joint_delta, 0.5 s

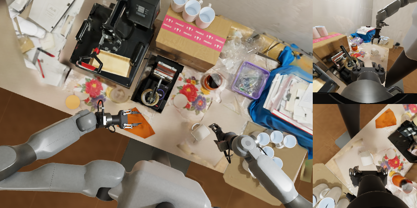R joints 28 19 -86 124 -3 -10 -60, 305 -189 136, 0 20 -98, 71 69 14, 89. L joints 39 27 41 -132 -52 -18 22, 237 217 255, 35 -73 -59, -90 -43 0, 50. Camera 284 145 1331, 5 2 -100, 37 -93 0

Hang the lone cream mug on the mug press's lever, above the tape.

R482596475503432529492500 L500500500500500500500501
